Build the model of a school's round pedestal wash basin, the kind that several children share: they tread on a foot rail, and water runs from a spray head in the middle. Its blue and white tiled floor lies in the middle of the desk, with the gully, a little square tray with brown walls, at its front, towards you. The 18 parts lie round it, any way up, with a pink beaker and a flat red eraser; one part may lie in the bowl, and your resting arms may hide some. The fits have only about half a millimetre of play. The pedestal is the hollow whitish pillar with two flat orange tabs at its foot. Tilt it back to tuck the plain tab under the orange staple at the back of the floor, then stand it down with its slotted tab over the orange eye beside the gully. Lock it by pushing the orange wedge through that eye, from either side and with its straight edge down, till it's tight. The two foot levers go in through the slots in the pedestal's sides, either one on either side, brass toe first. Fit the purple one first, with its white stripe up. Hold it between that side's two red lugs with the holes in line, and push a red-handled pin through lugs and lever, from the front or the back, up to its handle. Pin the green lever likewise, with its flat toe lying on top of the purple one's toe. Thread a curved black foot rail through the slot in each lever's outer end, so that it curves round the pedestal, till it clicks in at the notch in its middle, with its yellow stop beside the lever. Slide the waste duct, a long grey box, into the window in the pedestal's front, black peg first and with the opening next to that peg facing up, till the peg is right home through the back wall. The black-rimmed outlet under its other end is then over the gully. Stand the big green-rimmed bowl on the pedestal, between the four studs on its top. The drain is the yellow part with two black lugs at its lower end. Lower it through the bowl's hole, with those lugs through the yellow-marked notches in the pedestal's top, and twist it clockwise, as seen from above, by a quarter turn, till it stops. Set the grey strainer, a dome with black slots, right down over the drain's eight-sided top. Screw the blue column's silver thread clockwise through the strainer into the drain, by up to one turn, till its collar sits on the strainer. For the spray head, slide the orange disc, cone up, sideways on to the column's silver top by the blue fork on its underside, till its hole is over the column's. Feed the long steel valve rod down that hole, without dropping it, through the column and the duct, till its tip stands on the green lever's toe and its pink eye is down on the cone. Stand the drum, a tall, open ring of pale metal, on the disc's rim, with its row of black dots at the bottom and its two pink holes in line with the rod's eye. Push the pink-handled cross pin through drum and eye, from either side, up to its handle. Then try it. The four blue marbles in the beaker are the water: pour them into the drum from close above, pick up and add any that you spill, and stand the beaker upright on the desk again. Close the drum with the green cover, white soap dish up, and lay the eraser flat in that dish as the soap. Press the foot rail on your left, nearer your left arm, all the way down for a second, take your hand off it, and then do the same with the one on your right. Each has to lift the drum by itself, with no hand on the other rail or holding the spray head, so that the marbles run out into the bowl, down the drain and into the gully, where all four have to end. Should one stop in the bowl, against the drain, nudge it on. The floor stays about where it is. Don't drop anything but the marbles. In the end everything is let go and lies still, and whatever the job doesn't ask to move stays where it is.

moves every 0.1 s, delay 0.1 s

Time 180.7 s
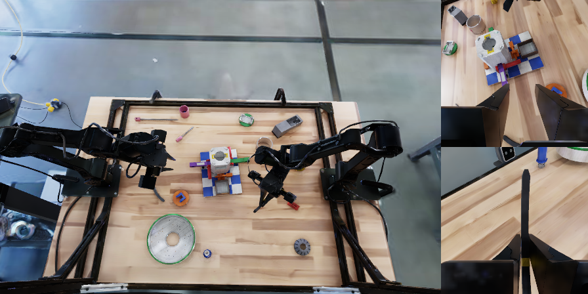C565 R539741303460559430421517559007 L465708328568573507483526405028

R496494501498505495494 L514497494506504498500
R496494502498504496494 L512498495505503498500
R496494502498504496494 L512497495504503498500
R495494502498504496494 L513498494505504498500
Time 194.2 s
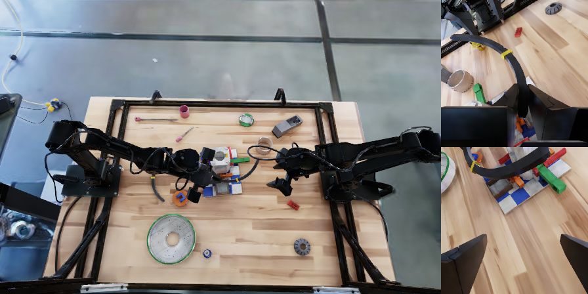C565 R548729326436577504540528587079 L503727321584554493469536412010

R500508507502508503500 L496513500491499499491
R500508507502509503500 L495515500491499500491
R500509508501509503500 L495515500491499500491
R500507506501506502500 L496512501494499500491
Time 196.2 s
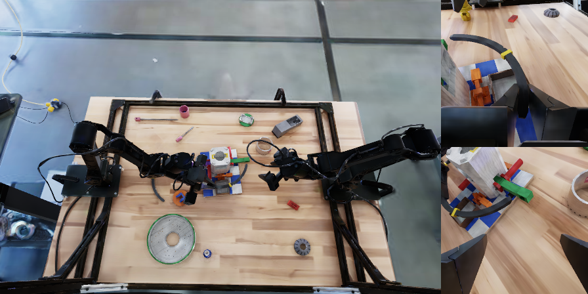C565 R545739336435570528564531571079 L498744320586548482479501402010

R499501502500501500500 L501503500
R498502502 L502503500500498500491
R497502502500502499500 L502505500500497500491
R497501502 L502504499
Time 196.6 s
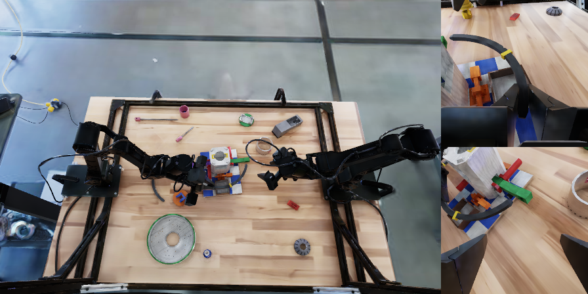C565 R545740337436571529565530570079 L499746320586549484481501402010

R498501502 L502504501500498500491
L502504500500498500491
L502504500500497500491
L502504500
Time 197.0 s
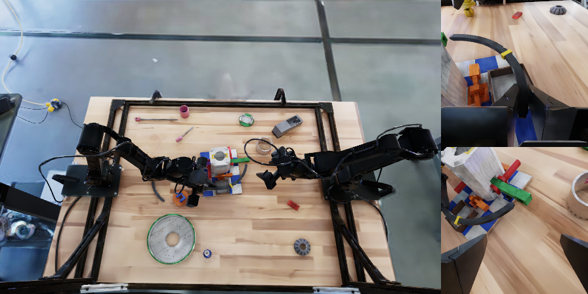C565 R544740338436571529565530570079 L499747320586549487484502401010

L502504500500498500491
L501503500
hold
hold
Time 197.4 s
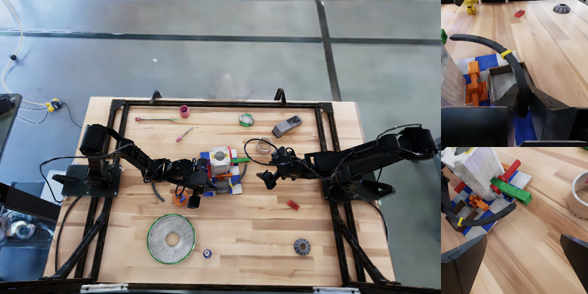C565 R544740338436571529565530570079 L500748320587549489486502401010

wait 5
L502499500
L504500500500498500491
L503501499
L504500500500497500491
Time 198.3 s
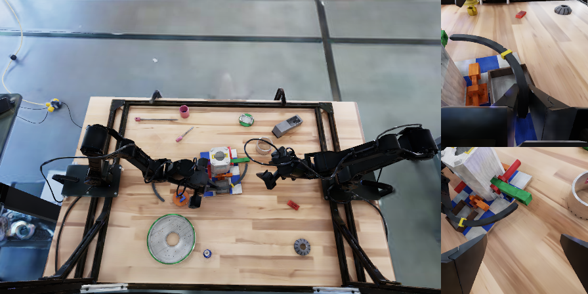C565 R544740338436571529565530570079 L501748320587549491488502401010

L504500500500496500491
L505499500500495500491
L504501500500495500491
L504501500500495500491
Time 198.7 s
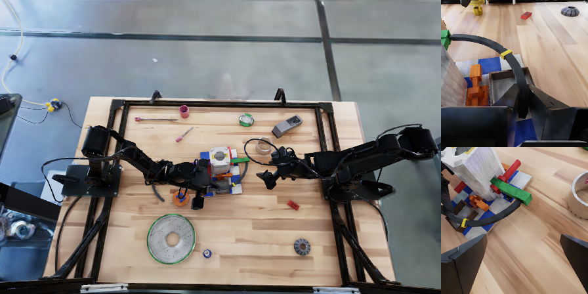C565 R544740338436571529565530570079 L503748320587549496494502400010

L504500500500495500491
L506499500500494500491
L504501500500495501491
L505500501500495500491
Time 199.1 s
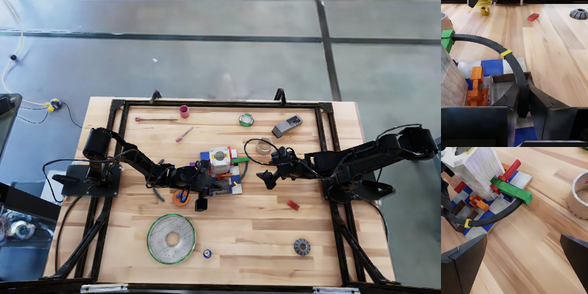C565 R544740338436571529565530570079 L505748320587549502501502400010

L504501501500495500491
L505500501500495500491
L504500500500496500491
L504500501500495500491
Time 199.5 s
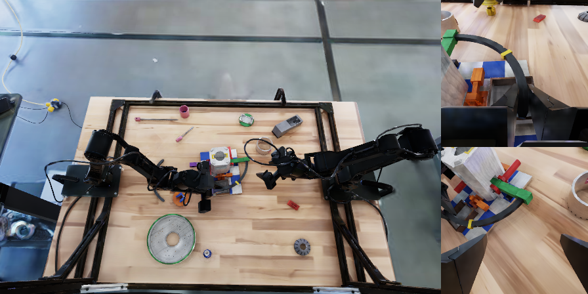C565 R544740338436571529565530570079 L506748320587549507507502400010

L505499501500494500491
L505499502500494500491
L504500501500496500491
L505500501500495500491
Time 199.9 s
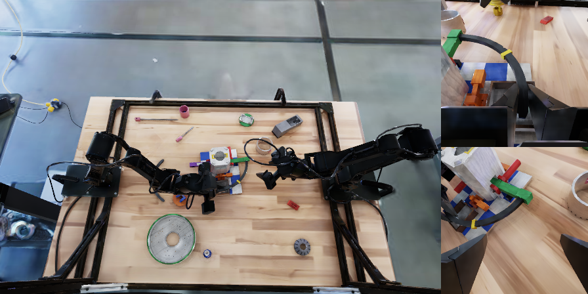C565 R544740338436571529565530570079 L508748320586548514515502401010

L505500501500495500491
L505499502500494500491
L504500501499495500491
L504500501500495500491
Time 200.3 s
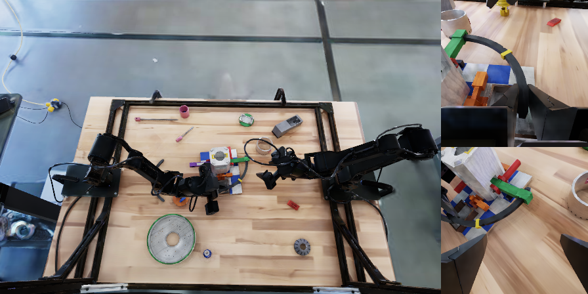C565 R544740338436571529565530570079 L510748321585548520522502402010

L505500502500495500491
L505501502500495501491
L504500501500495500491
L504500502500495500491
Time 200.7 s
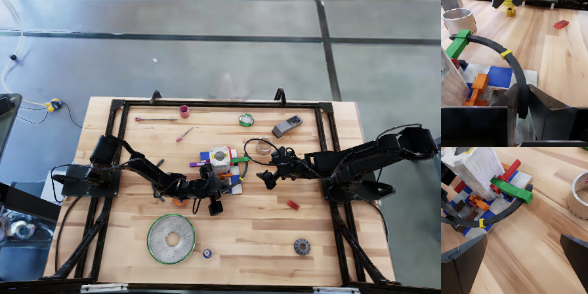C565 R544740338436571529565530570079 L512748321583549526528502404010

L504500503500495500491
L504500502500495500491
L504500501500495500491
L504500502500495500491
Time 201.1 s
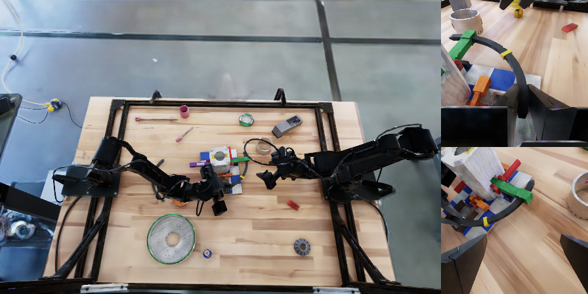C565 R544740338436571529565530570079 L514748322582548532535502406010

L505500502500495500491
L505500503500494500491
L503500502500495500491
L504500502500496500491
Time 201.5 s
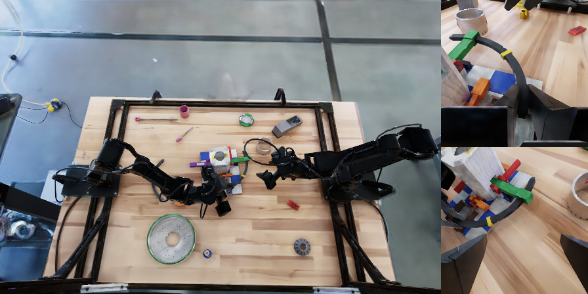C565 R544740338436571529565530570079 L516748323579548538542502409010

L504501502500495500491
L504500503500494500491
L503499502500495500491
L504499502500496500491
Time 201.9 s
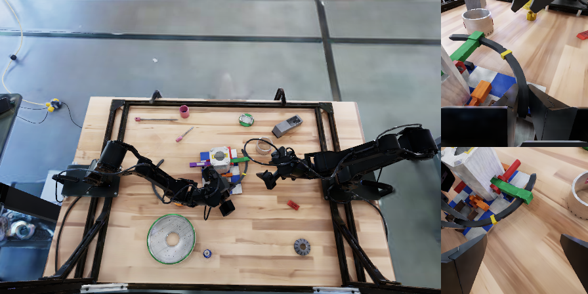C565 R544740338436571529565530570079 L517748324576548543548502412010

L504500503500495500491
L504500503499494500491
L503500503499495500491
L503500503500496500491
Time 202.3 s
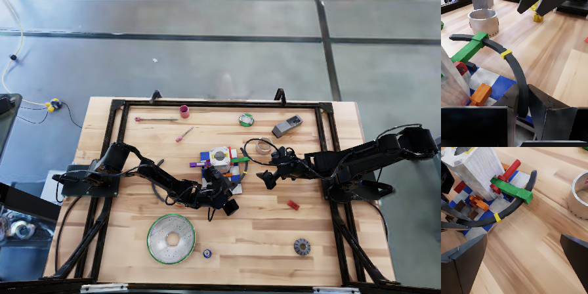C565 R544740338436571529565530570079 L519748325573549548554501416010

L503500503500495500491
L504500503500494501491
L503500503500495500491
L503500503500495500491
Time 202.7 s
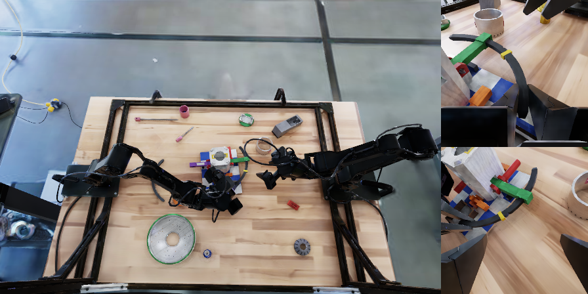C565 R544740338436571529565530570079 L520748326570549553560501420010

L503501503500495500491
L504500503500495500491
L503499502500496500491
L503499503500495500491
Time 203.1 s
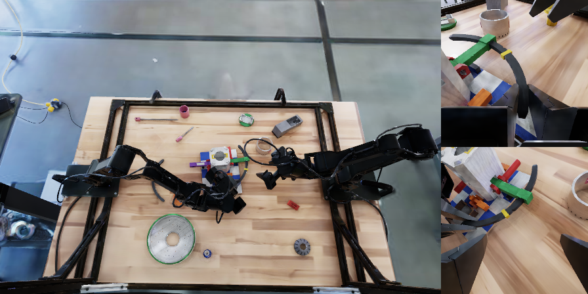C565 R544740338436571529565530570079 L522748328566549557565502424010

L503500504500495500491
L504499503500495500491
L503500503500495500491
L503500503500495500491
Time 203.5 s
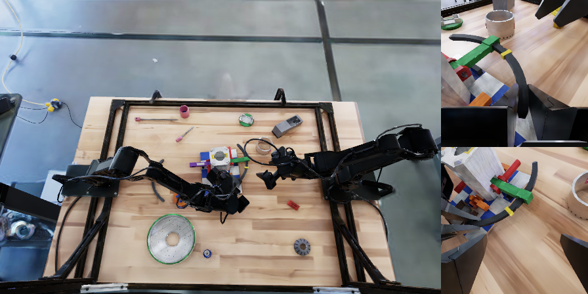C565 R544740338436571529565530570079 L523748329562549562570502429010

L502501504500495500491
L503499504500495500491
L503500503500495500491
L503500503500495500491
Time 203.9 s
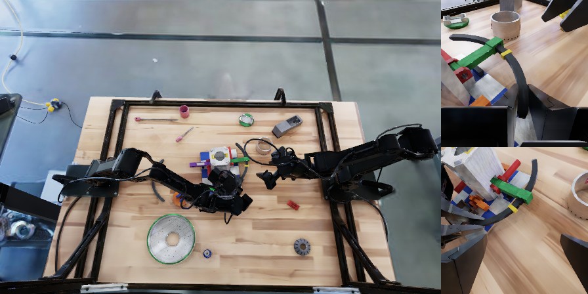C565 R544740338436571529565530570079 L524748331557548566575502434010

L502500505500495500491
L502500504500495500491
L502501504500495501491
L502500504500495500491
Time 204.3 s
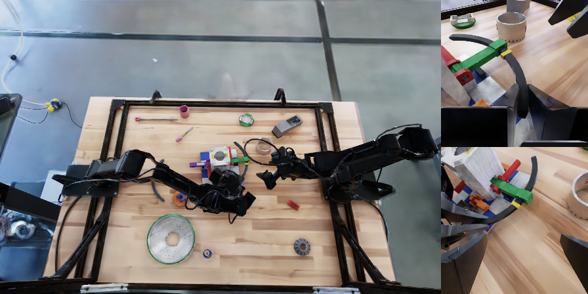C565 R544740338436571529565530570079 L525748332552548570579502439010

L503500504500495500491
L503500504500495500491
L502499504500495500491
L501499502
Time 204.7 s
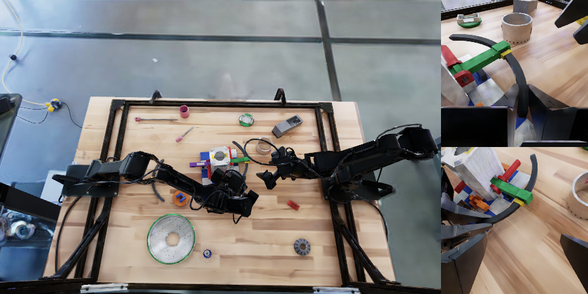C565 R544740338436571529565530570079 L526748334547548574584502445010

hold
hold
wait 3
L500501500500500500514
L500500500499500500509
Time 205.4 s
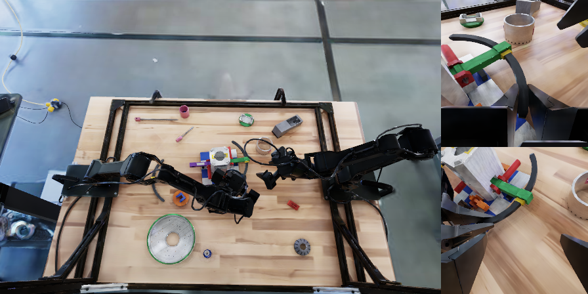C565 R544740338436571529565530570079 L526748334547548574584501446011

L500500500500500500507
hold
hold
hold
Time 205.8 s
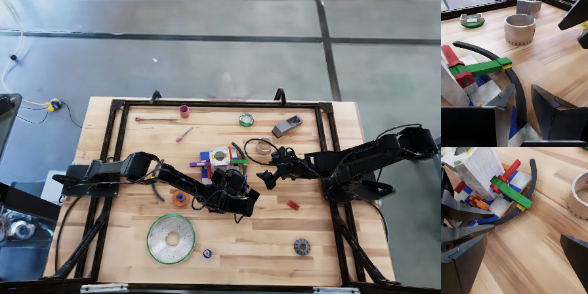C565 R544740338436571529565530570079 L526748334547548574584501446019

hold
hold
L497498497
L495495493
L490493487499500501500
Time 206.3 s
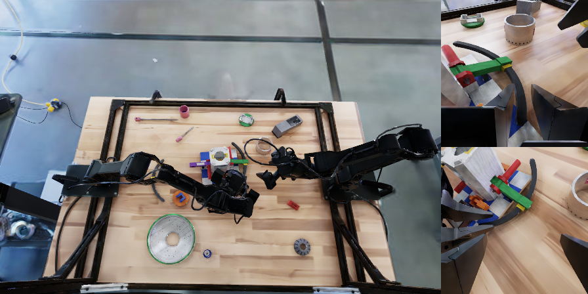C565 R544740338436571529565530570079 L525748333547548574584502446019

L486489484
L479489488496499502500
L474491494494498502500
L469492499491496503500
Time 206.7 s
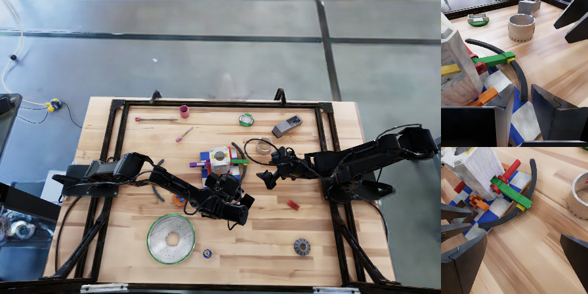C565 R544740338436571529565530570079 L518743329544553572585501447019

L465491501490496504500
L477494501493498503500
L477495502492498502500
L469494503490497503500
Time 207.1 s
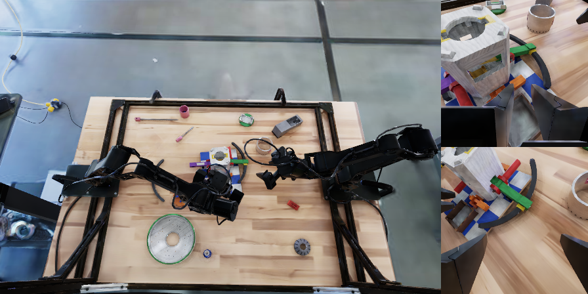C565 R544740338436571529565530570079 L507740329539562568587499450019

L471495502491497503500
L471496502491496503500
L467497503489496504500
L469497503490497504500
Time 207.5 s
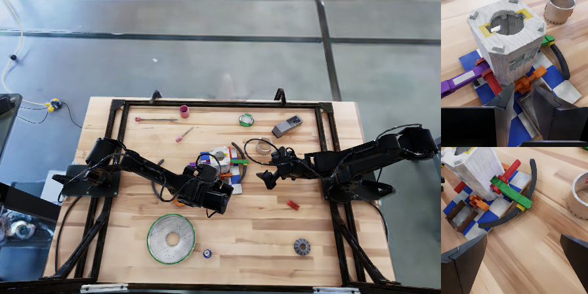C565 R544740338436571529565530570079 L494738331532573560590497456019

L469499503490497504500
L467499503489496504500
L469500503490496504500
L469501502490496504500
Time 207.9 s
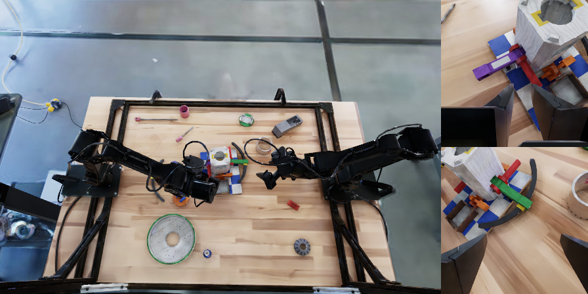C565 R544740338436571529565530570079 L482737333524583551592497461019

L466502502489496504500
L470502502490496503500
L470503502490496503510
L466503501489496504510
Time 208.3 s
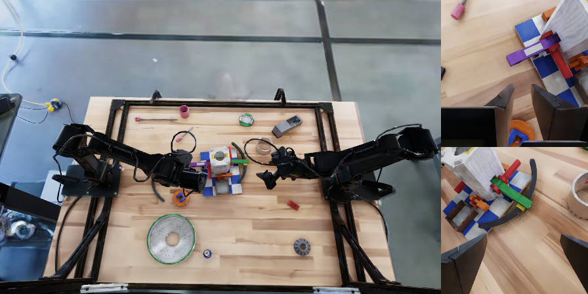C565 R544740338436571529565530570079 L470738334518590540594496466022

L469504500490497504506
L469504500489496504500
L466506500488496504500
L471506500490497504500
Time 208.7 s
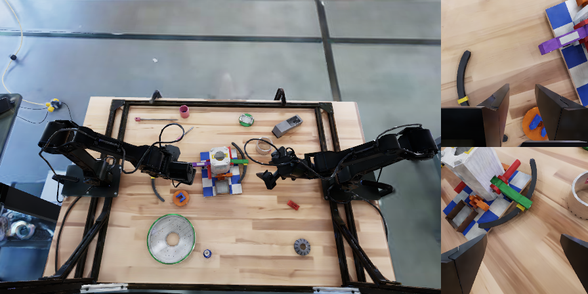C565 R544740338436571529565530570079 L457739335510596526596497473027

L473506500491497504500
L472506501490496503500
L479505501493497502500
L483505501494498502500
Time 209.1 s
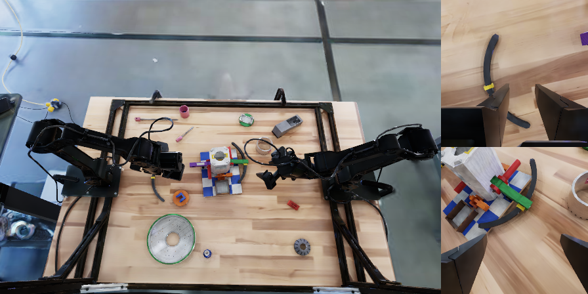C565 R544740338436571529565530570079 L447742335505599514597499477027

L483505502494498502500
L486505502495498502500
L488504501496499502500
L489504503496499501500
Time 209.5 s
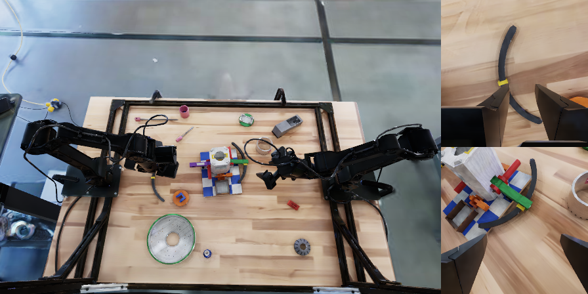C565 R544740338436571529565530570079 L442743336502600509598500480027

L490504503497499501500
L492504502497499501500
L494503502
L494503503498499501500
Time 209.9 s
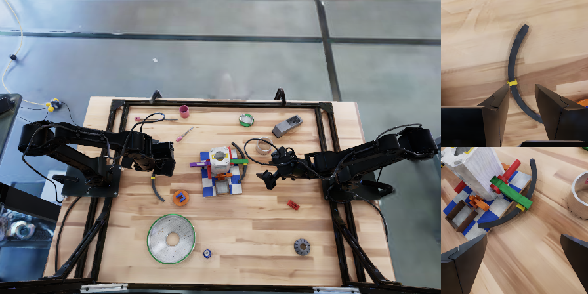C565 R544740338436571529565530570079 L438745337500600505598501481027

L496502502
L496502502498499500500
L496502502
L496502502499500501500
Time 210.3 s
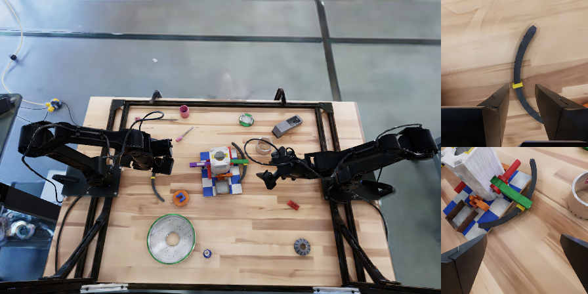C565 R544740338436571529565530570079 L436745338500600502598501482027

L497501501
L498501501
hold
hold
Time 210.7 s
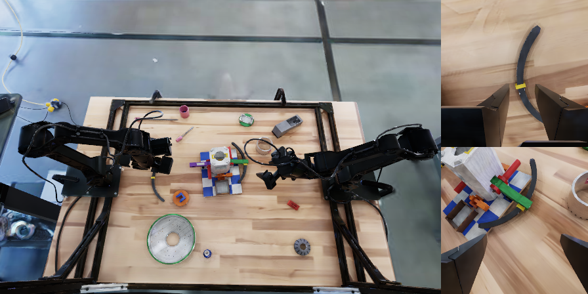C565 R544740338436571529565530570079 L436746339499600502598501482027

hold
R495498499 L500503501
R491496498500499499500 L500505500
R488494497501499498500 L500507500
R487493497502499498500 L500507500
